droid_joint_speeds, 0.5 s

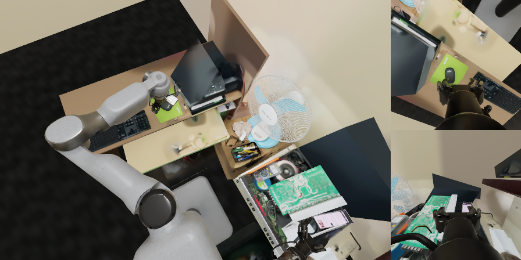R joints -77 80 33 117 7 -24 -6, 538 -220 141, 96 11 -24, 12 -99 2, 88. L joints 153 -27 -109 -100 8 13 78, 143 668 115, -9 15 -98, -87 -48 0, 84. Camera 125 219 1022, 13 25 -96, 89 -46 0

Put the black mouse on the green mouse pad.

done
